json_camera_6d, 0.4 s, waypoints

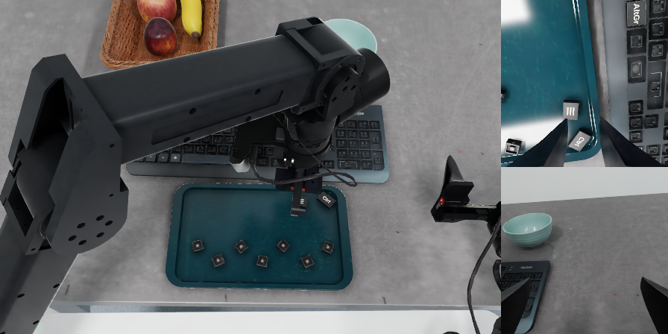R 307 0 567, -1 -73 68, 100 4 5, 88. L 70 17 630, 1 46 89, 16 -88 45, 22. Camera 623, 0 -48 -87
{"right": {"position": [0.307, 0.000, 0.567], "rotation": [0.066, -0.680, -0.730, 0.998, 0.040, 0.052], "gripper": 0.088}, "left": {"position": [0.070, 0.017, 0.630], "rotation": [-0.987, -0.139, 0.081, 0.161, -0.876, 0.454], "gripper": 0.022}}

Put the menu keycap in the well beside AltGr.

{"right": {"position": [0.307, 0.000, 0.567], "rotation": [0.066, -0.680, -0.730, 0.998, 0.041, 0.052], "gripper": 0.088}, "left": {"position": [0.082, 0.028, 0.628], "rotation": [-0.984, -0.154, 0.093, 0.180, -0.865, 0.469], "gripper": 0.023}}
